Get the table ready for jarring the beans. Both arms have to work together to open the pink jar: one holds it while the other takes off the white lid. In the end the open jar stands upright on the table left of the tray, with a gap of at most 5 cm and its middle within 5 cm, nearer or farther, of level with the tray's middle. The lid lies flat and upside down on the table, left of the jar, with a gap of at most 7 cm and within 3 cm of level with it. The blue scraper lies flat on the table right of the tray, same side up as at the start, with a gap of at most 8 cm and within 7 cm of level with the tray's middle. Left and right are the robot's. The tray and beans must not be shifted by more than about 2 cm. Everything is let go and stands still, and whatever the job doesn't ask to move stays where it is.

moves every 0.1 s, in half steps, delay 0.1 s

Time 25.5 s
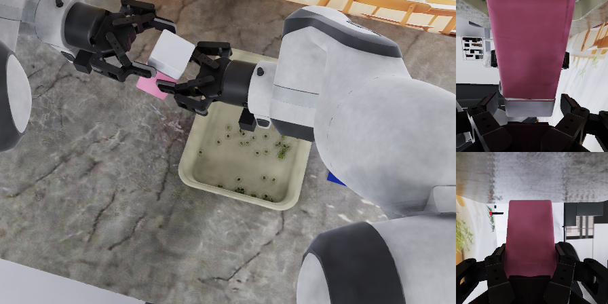C569 R473686360407519532468499405055e540589257 L476671359595500468532501595076e431592295

L500500500500500500460
L500500500500500500460
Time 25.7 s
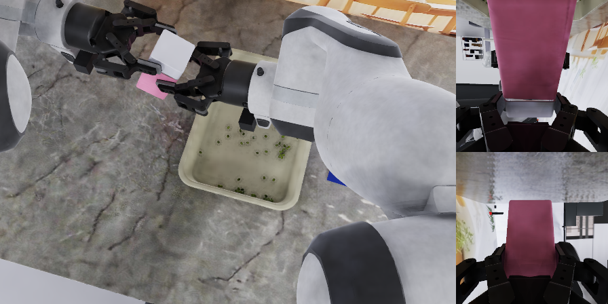C569 R473686360407519532468499405055e540589257 L476671359595500468532501595060e431592295

L499500498500502500460
L499500498500502500460
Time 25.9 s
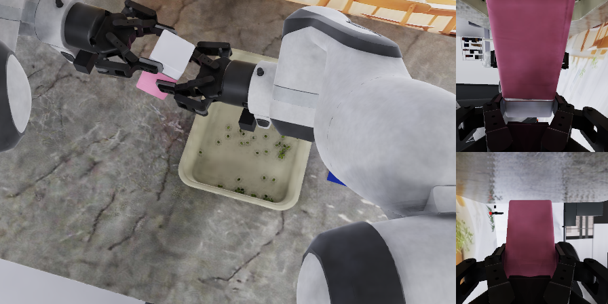C569 R473686360407519532468499405055e540589257 L476671360595500468532501595056e431592295

L499500498500502500460
hold
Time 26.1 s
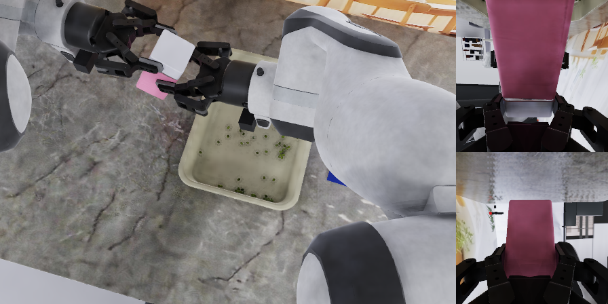C569 R473686360407519532468499405055e540589257 L476671360595501467533501595056e431592295

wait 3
L503492497
L508484497
L511470496
L516458492
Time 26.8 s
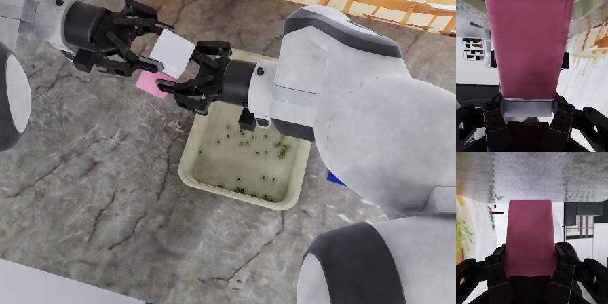C569 R473685361407518532468499405055e540589257 L476670360594501467533500594056e431592294

R497508499 L514452491
R497514499 L510450492
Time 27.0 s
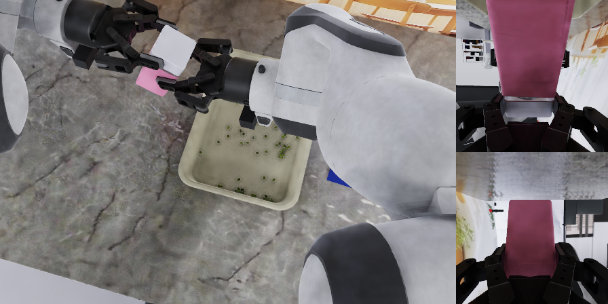C569 R473684361407518532468499405055e540589257 L478666359594501467533501594056e431589293

R497502499 L483480512
R502496499 L465492516
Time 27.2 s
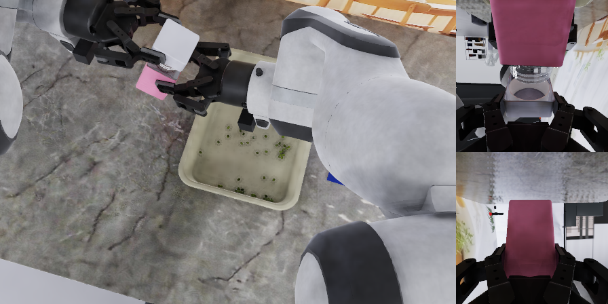C569 R472686361407519532468499405055e540589257 L478662358594500466534501594056e431587291

L452496520
R499502496 L451498523
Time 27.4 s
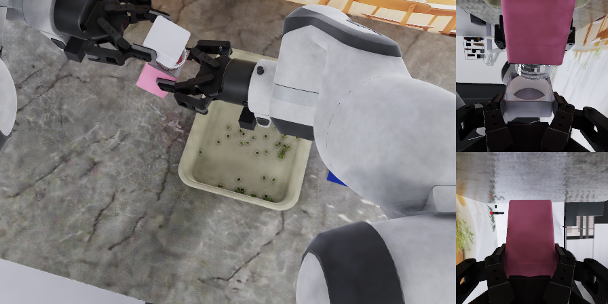C569 R473685361407519532467499405055e540589257 L474661359594500467533501594056e430588291

L451500525503498501490
L451500523506498498490
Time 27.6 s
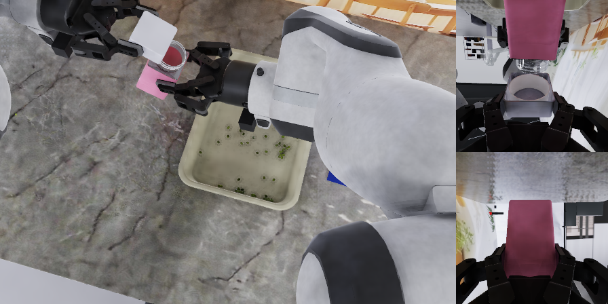C569 R473686360407519532468499405055e540589257 L469661361594500467533501594056e427590293

L451498523515498495490
L448500522521500493490
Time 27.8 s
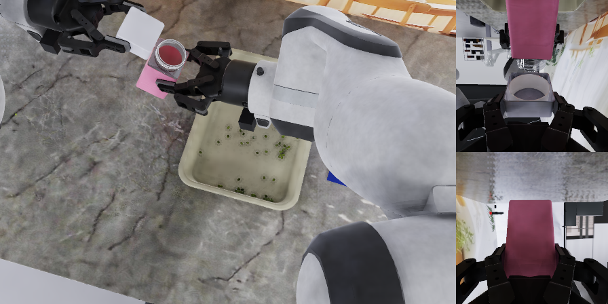C569 R473685361407519532468499405055e540589257 L463661363594500467533497594056e425592294

L451502523527500493490
L451500523530500490490
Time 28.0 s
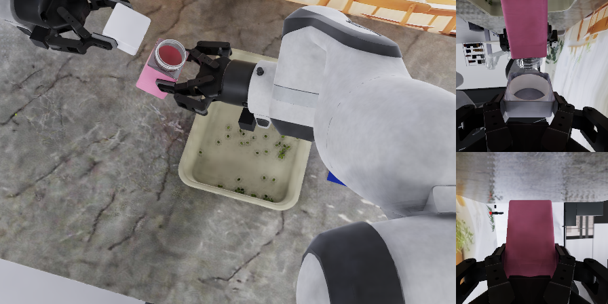C569 R473685361407519532468499405055e540589257 L458661365594501467533488594056e422594295

L460500520527500491490
L465500516521500493490
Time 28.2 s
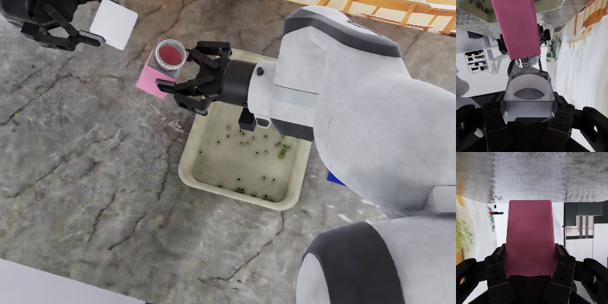C569 R473685360407519532468499405055e540589257 L453661367594501467532477592056e420597296

L485500511555500482490
L498498507593500469490
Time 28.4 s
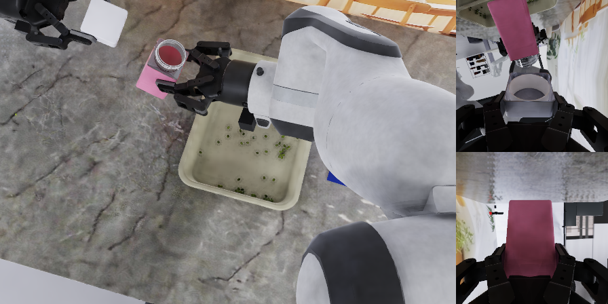C569 R473686360407519532468499405055e540589257 L450661368594501467531463588056e418599296

L503504501602500466490
L501504504597498468490
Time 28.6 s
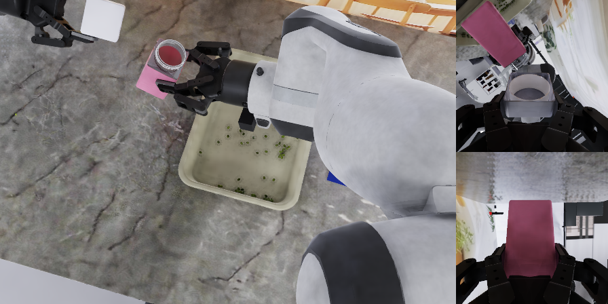C569 R473686360407519532468499405055e540589257 L450661368594500466525432569056e416599296

L499500503561498480490
L501500502563498479490
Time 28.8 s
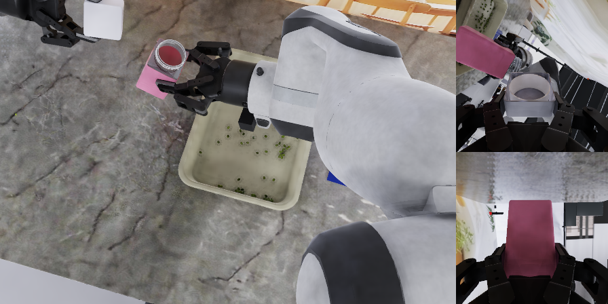C569 R473686360407519532468499405055e540589257 L449661368594501467516412544056e415599296

L504498505591498470490
L503502503602500466490
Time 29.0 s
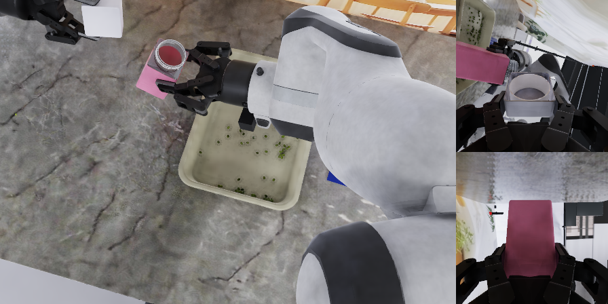C569 R473686360407519532468499405055e540589257 L449661368594500467507402519056e415599296

L501502502599500467490
L501502502561498480490
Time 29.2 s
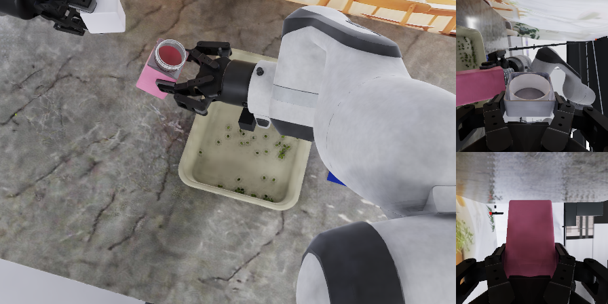C569 R473686361407519532468499405055e540589257 L450661368594500467494402481056e414599295

L501516504526500496490
L503526503521502499490
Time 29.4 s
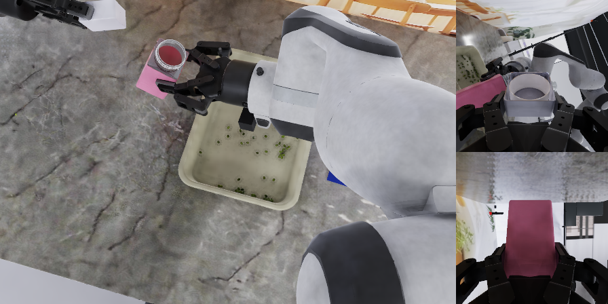C569 R473686361407519532468499405055e540589257 L449661368594501467488407464056e413599295

L506542504527504499490
L506552504533504497490
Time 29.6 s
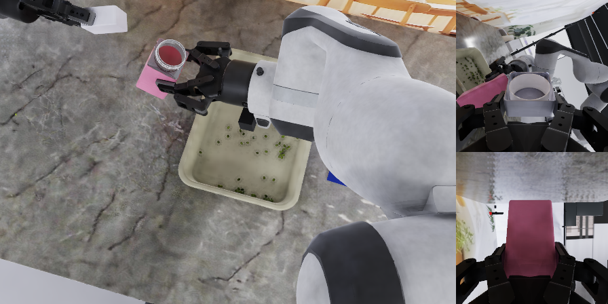C569 R473686361407519532468499405055e540589257 L450664368594503465487411456056e413600296

L503556503535506499490
L503554503535506499490
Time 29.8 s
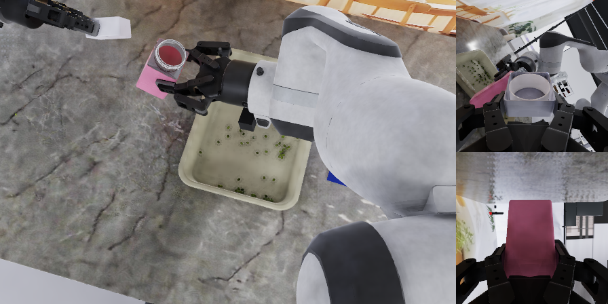C569 R473686361407519532468499405055e540589257 L450670367593507464485417446056e413602297

L504552505535506499490
L504554505534504499490
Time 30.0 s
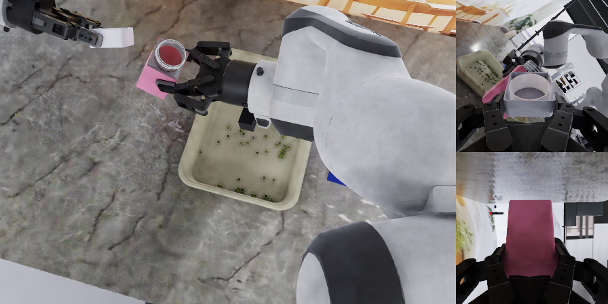C569 R473686361407519532468499405055e540589257 L450676367592511462482425436056e413604298

R502510499497500492490 L503556503534504499490
R502522499495500485490 L503554503535506499490
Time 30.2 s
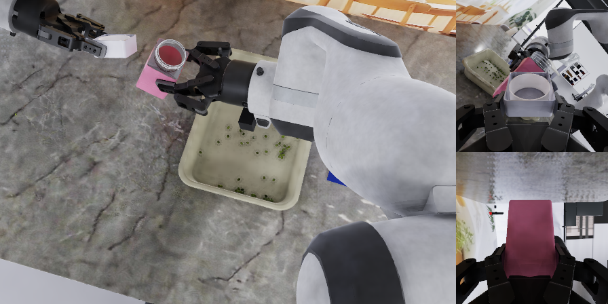C569 R473686361407520532468499405055e540589257 L450681367591515462481434428056e414605299

R499532498492500477490 L505554503535506499490
R499536496491500473490 L506554504536504501490
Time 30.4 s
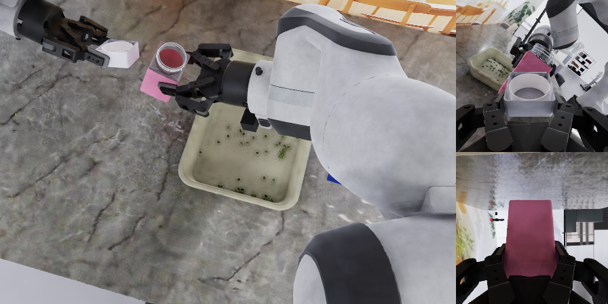C569 R473689360409526531468499405055e538589257 L450687367590519462478444420056e414606299

R503542497490500472490 L505554503535504499490
R503544497490500470490 L504554501535506499490
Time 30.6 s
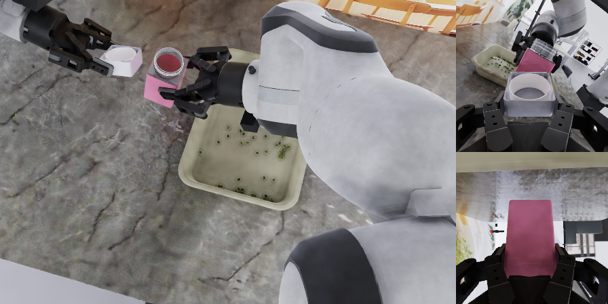C569 R473693360412536530467499405055e536589257 L451693367590524462476455414056e415607300

R504542499492500475490 L505554503535506499490
R500540500493500479490 L504556505536504501490
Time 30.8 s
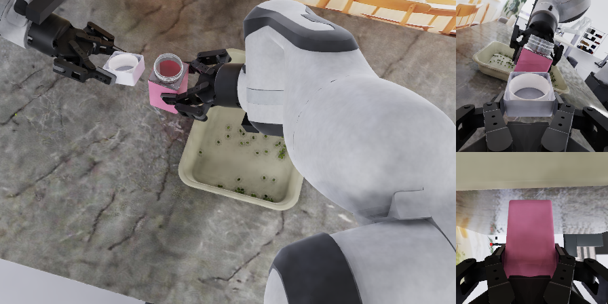C569 R474698360416546529467500405055e533589256 L451698367589527463473467410056e415608300

R502536499494500489490 L505554503534504499490
R504530501496500493490 L503550501532504500490
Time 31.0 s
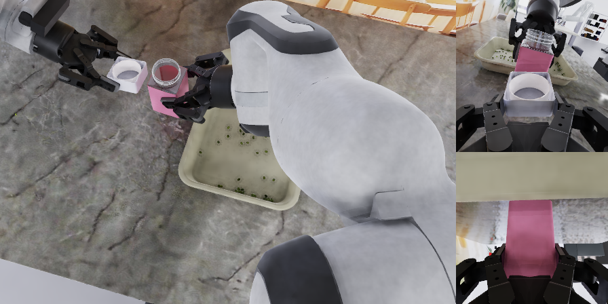C569 R473702360419552528467499406055e531590257 L451704367588532465470479407056e416608300

R502514499 L503532503521502499490
R502508499 L502526506513500500490
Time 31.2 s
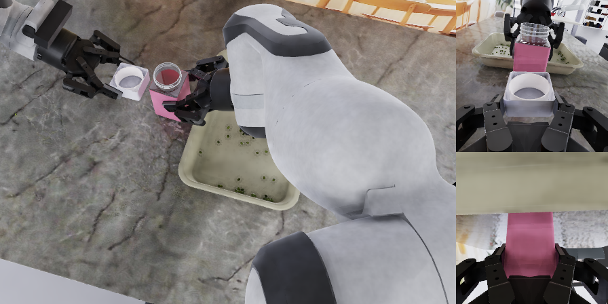C569 R474705360420554527467499406055e531591258 L452709366588535467468489406056e416608301

R500508500 L502524506513500500490
R500510500 L502528506513500500490
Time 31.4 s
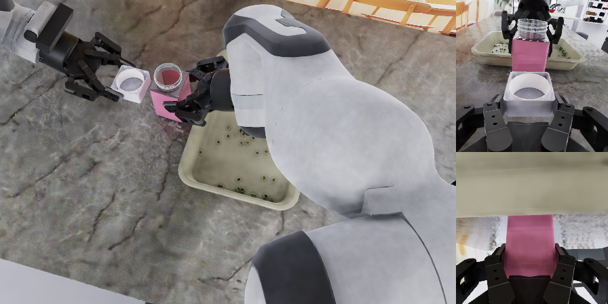C569 R474705360420554527467499405055e531591258 L452711366588536467468493406056e416609301

R500508500 L503522503508500499490
R500502500 L501512504
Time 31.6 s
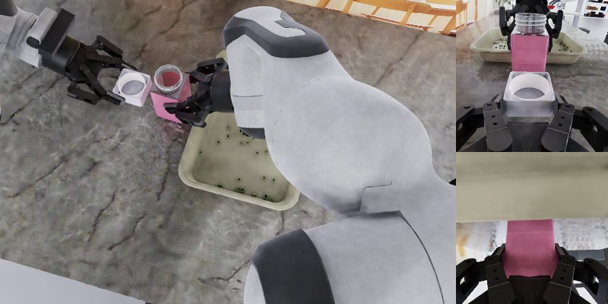C569 R474706360420554527467498405055e531592258 L452714366587537468467497406056e416610301

R500502500 L500512506503498501490
R500504500 L500512506
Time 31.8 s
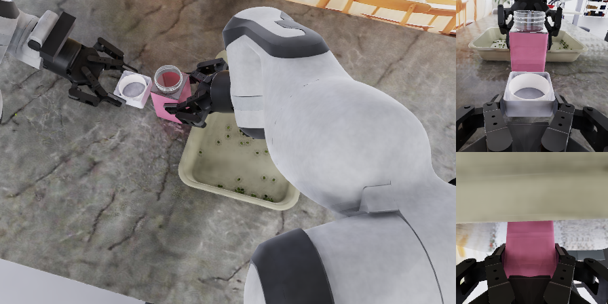C569 R474707360420554527468499405055e531592259 L452715366587537468467498406056e416610301

R500504500 L500516506504498501490
R498504501 L500516506
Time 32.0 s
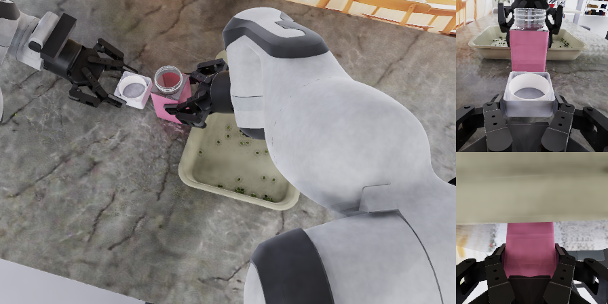C569 R474707359420554527468499405055e531592259 L452716366587537469467498406056e416611301

R500504500 L500514506
L501506508
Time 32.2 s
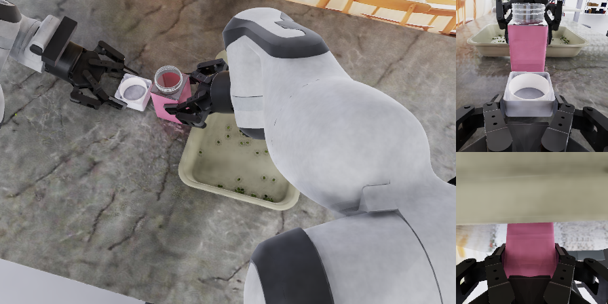C569 R474707360420554527468499405055e531592259 L452718366587537469467499406056e416612302

L501502508
L500500506
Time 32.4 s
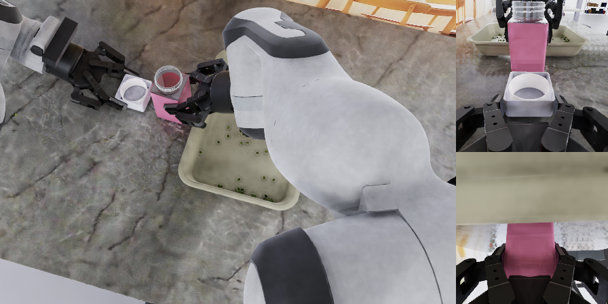C569 R474707360420554527467499405055e531592259 L452718366587537469467499406056e416612302

L500500506
L500500506
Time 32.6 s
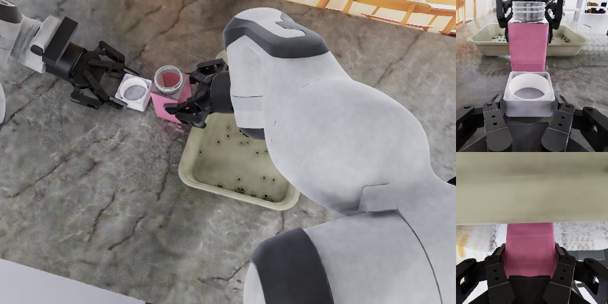C569 R474707360420554527467499405055e531592259 L452718366587538469467499406056e416612302

L501500504
hold
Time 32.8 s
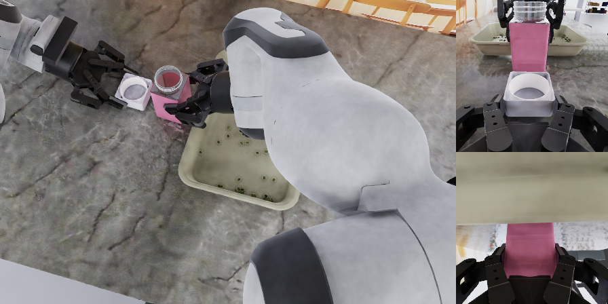C569 R474707360420554527467499405055e531592259 L452718367587538469467499406056e416612302

hold
hold
R500502500500500500530 L500506500
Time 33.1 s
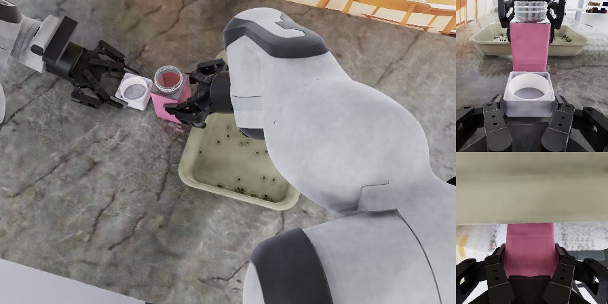C569 R474707360420554527467499405055e531592259 L452718367588538470468499405056e416612302

R500502500500500500530 L500512500
R500502500500500500530 L501512502
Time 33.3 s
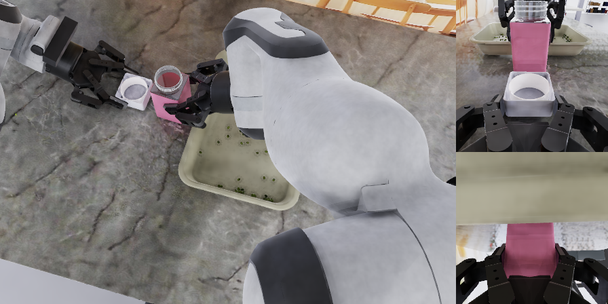C569 R474707360420554527467499405059e531593259 L452719367588538470468499405056e416612302

R500500500502500499522 L501512502
R499494503502500499514 L501512502
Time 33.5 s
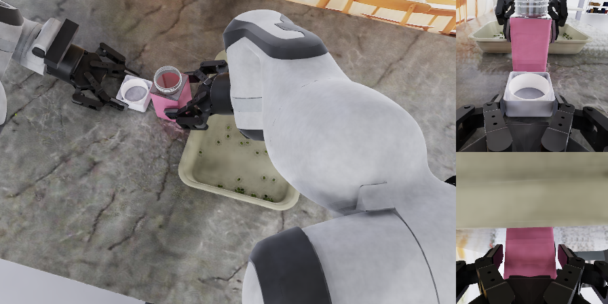C569 R474708360420554527467499405075e531593259 L452720367588538470468499405056e416613302

R500498500500500500505 L501512502
L501518502
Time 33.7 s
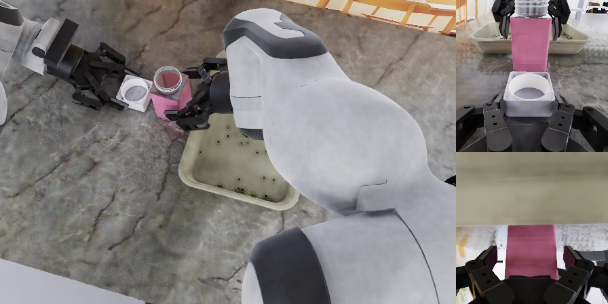C569 R474708360420554527467500405085e530593259 L452720367588537470468500405056e415614302

R500500500 L500500500
R500500500 L500500500500500500490
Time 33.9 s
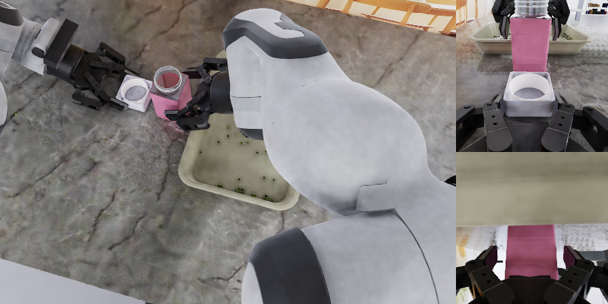C569 R474708360420554527467499406085e530593259 L452720367588537470468500405056e415614302

hold
hold
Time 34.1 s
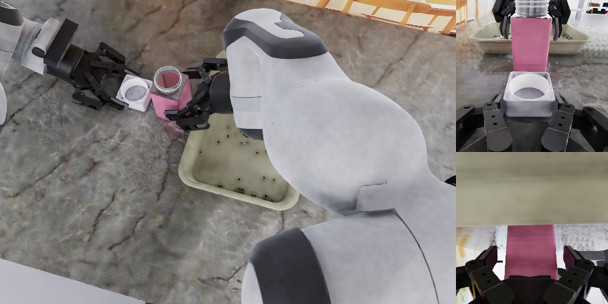C569 R474708360420554527467499405085e530593259 L452720367588537470468500405056e415614302

hold
hold
R511482496 L500500500500500500529
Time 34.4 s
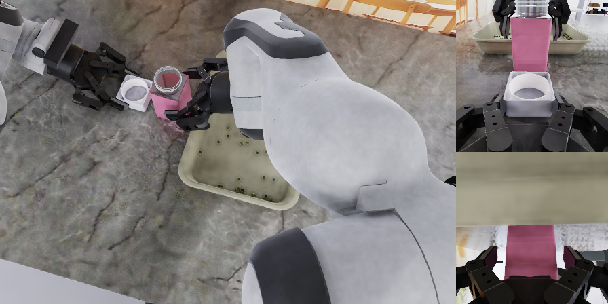C569 R474708360420554527467499405085e530593259 L452720367588537470468500405056e415614302

R521466493 L500500500500500500529
R534444487 L500498500500500500529
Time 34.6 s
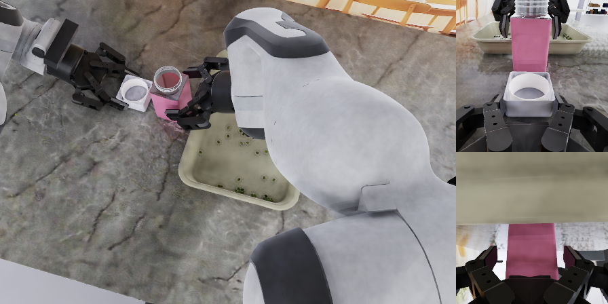C569 R475706360420554527467499405085e531591258 L452720367588537470468500405060e415614302

R537440484 L500498500500500500521
R536440482 L489482504500500500512
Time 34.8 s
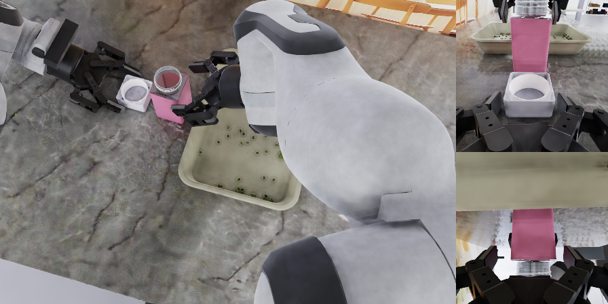C569 R479700359420554527467500405085e533587255 L452720367588537470468500405077e415614302

R536442482 L475466508
R531448485 L461446511
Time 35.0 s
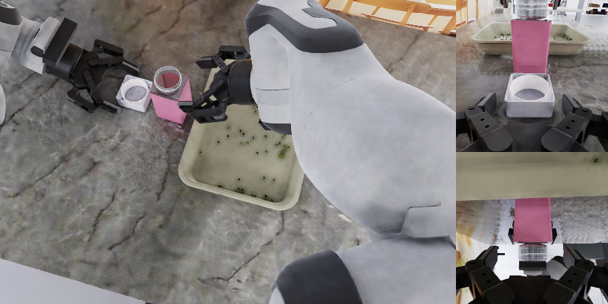C569 R482693357420554527467500405085e534583252 L451718367588537470468500405085e415613302

R527456487 L458440512
R514480491 L467448509
